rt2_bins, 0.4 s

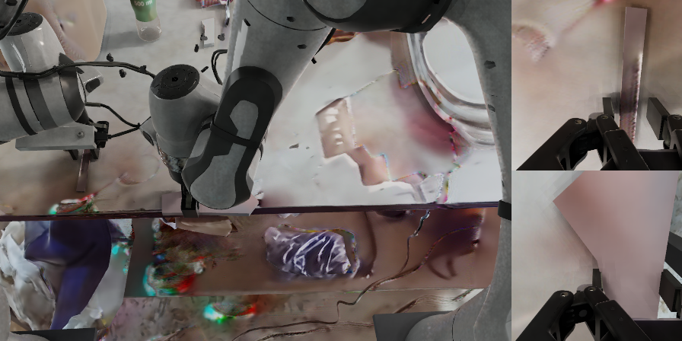R 351 76 12, 0 1 -100, -100 5 0, 58. L 473 310 13, 0 -1 -100, 0 100 -1, 40. Camera -108 0 833, 54 -5 -84, -5 -100 3

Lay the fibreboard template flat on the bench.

0 132 128 136 128 128 128 202 127 128 141 128 128 128 141
